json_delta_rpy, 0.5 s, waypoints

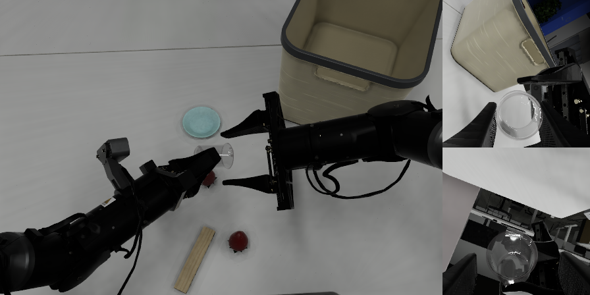R 294 -22 190, 10 90 -42, -94 -6 -34, 64. L 292 19 194, 64 -75 -15, -31 -43 85, 35. Camera 12 6 689, 52 -2 -86, -4 -100 0

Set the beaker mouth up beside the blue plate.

{"right": {"position": {"x": 5.2, "y": 14.1, "z": -4.1}, "rotation": {"roll": -0.6, "pitch": -0.9, "yaw": -0.7}, "grip": 0.33}, "left": {"position": {"x": -1.7, "y": -1.3, "z": -0.8}, "rotation": {"roll": 0.2, "pitch": 0.0, "yaw": -0.5}, "grip": 0.30}}
